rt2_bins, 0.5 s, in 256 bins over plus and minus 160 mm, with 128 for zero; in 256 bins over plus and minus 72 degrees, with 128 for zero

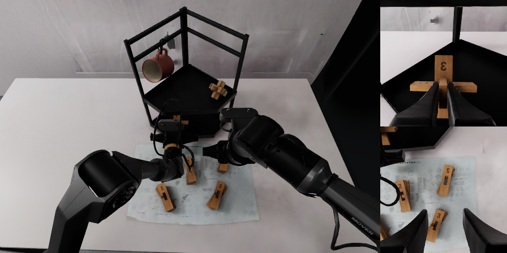R 276 -101 210, 41 -1 -91, 1 -100 2, 41. L 464 70 68, 95 0 -32, 0 -100 -1, 8. Camera 10 2 715, 57 2 -82, 2 -100 -1

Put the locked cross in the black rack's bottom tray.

0 148 126 151 134 120 126 153 128 128 128 129 128 128 168
